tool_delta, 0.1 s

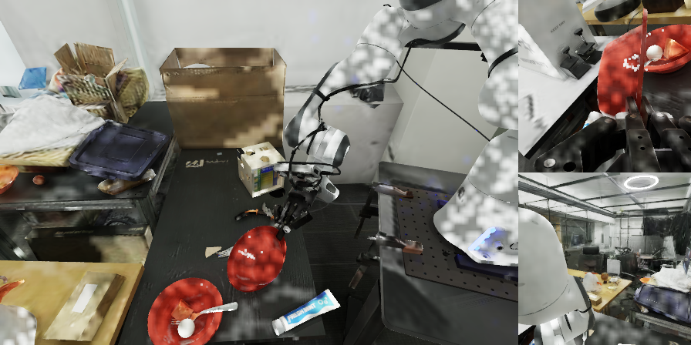R 52 570 444, -53 29 -79, -67 43 61, 7. Camera 725, 0 63 78, 100 0 0

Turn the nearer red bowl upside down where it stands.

R498504504500497559493
